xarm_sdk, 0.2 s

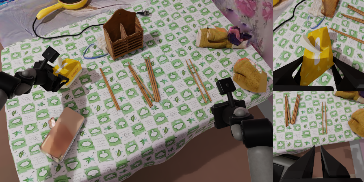R 417 -343 111, 56 15 -81, 26 -97 0, 16. L 590 211 67, 50 -43 -75, -65 -76 -1, 67. Camera 116 -73 809, 47 -1 -88, -2 -100 0
right.set_servo_cartesian([417.3, -342.7, 111.1, 179.9, -35.6, 15.2])
right.set_gripper_position(155)
left.set_servo_cartesian([589.8, 211.3, 66.9, -179.6, -41.3, -40.7])
left.set_gripper_position(637)

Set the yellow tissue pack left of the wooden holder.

right.set_servo_cartesian([417.2, -342.5, 111.0, 179.9, -35.6, 15.2])
right.set_gripper_position(168)
left.set_servo_cartesian([606.9, 215.5, 67.7, -180.3, -42.2, -29.3])
left.set_gripper_position(536)
